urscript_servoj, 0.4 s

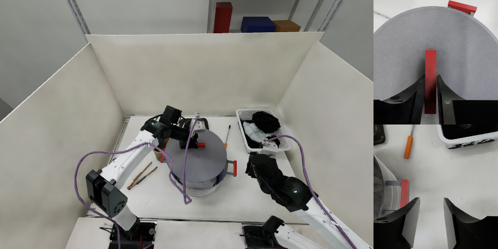R joints 37 49 52 -44 38 29, 242 -240 238, 84 -14 -52, -17 -99 -1, 35. L joints -30 97 97 -49 42 38, 316 15 281, 10 -83 -55, -99 -10 -2, 15. Camera -75 35 873, 65 4 -76, 3 -100 -2
servoj([0.6425, 0.8564, 0.9096, -0.7723, 0.6677, 0.5056]) # right
rq_move(150) # right
servoj([-0.5266, 1.6876, 1.6970, -0.8509, 0.7326, 0.6718]) # left
rq_move(211) # left

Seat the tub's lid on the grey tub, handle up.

rq_move(153) # right
servoj([-0.5401, 1.6681, 1.6370, -0.8284, 0.8046, 0.6918]) # left
rq_move(255) # left
